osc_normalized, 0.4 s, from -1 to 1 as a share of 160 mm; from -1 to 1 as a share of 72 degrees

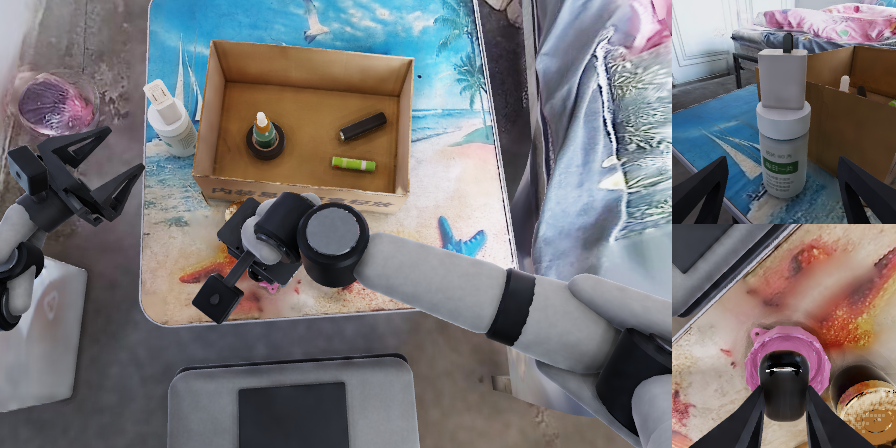R 340 15 68, -9 9 -99, 64 77 1, 25. L 494 203 96, 64 -77 -3, -77 -64 -1, 69. Camera 222 -35 737, 24 -7 -97, -7 -100 5

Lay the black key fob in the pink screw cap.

[-0.018, -0.004, -0.053, 0.004, -0.003, 0.000, 0.69, 0.000, 0.000, 0.000, 0.000, 0.000, 0.000, -0.53]
